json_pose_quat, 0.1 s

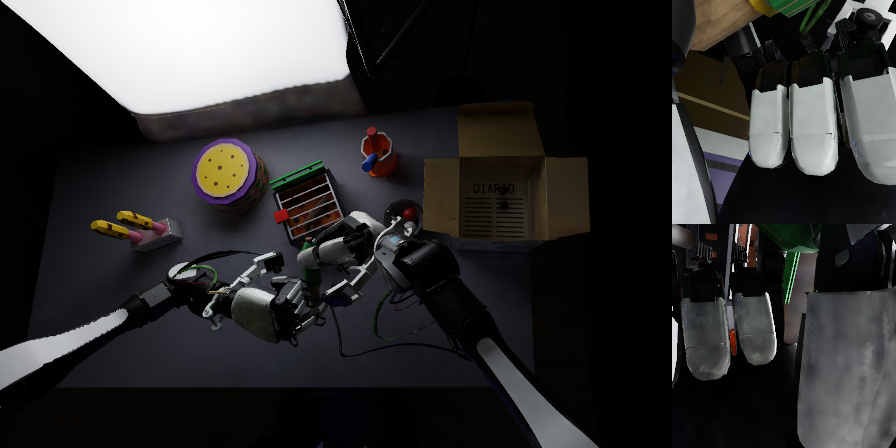R 419 -58 186, 20 97 10, -51 2 86, 27, tips 40 97 68, 43 44 73, 22 73 5, 37 71 -9, 48 71 -25. L 338 -62 134, -31 -54 -79, -38 -69 62, 17, tips 44 -92 69, 44 -48 71, 22 -72 11, 34 -72 -3, 47 -70 -18. Camera 312 -245 867, 22 19 -96, 0 -98 -20
{"right": {"position": [0.419, -0.058, 0.186], "rotation": [0.265, -0.108, 0.663, 0.692], "gripper": 0.027, "thumb": [0.040, 0.097, 0.068], "index": [0.043, 0.044, 0.073], "middle": [0.022, 0.073, 0.005], "ring": [0.037, 0.071, -0.009], "little": [0.048, 0.071, -0.025]}, "left": {"position": [0.338, -0.062, 0.134], "rotation": [0.316, 0.914, -0.240, -0.086], "gripper": 0.017, "thumb": [0.044, -0.092, 0.069], "index": [0.044, -0.048, 0.071], "middle": [0.022, -0.072, 0.011], "ring": [0.034, -0.072, -0.003], "little": [0.047, -0.070, -0.018]}}

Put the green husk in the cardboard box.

{"right": {"position": [0.431, -0.059, 0.192], "rotation": [0.265, -0.108, 0.662, 0.692], "gripper": 0.000}, "left": {"position": [0.339, -0.061, 0.133], "rotation": [0.313, 0.917, -0.232, -0.083], "gripper": 0.000}}
